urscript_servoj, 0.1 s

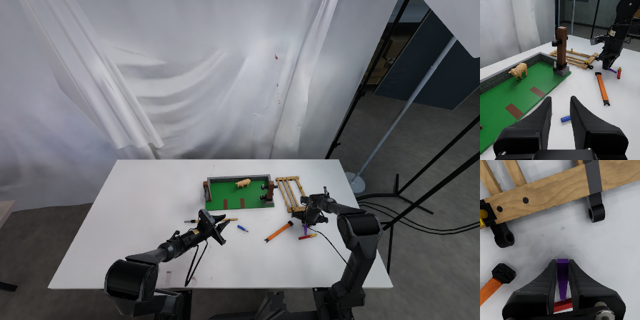R joints 4 111 -57 0 41 16, 319 -278 12, 0 0 -100, -20 -98 0, 13. L joints -13 85 -18 53 -51 -24, 281 110 161, 59 -73 -33, -78 -63 0, 23. Camera -99 50 967, 66 -1 -75, -2 -100 -1
servoj([0.0630, 1.9449, -0.9998, 0.0004, 0.7214, 0.2745]) # right
rq_move(221) # right
servoj([-0.2292, 1.4809, -0.3222, 0.9164, -0.8849, -0.4106]) # left
rq_move(197) # left

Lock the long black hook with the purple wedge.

servoj([0.0685, 1.8888, -1.0268, 0.0016, 0.8034, 0.2667]) # right
rq_move(255) # right
rq_move(198) # left
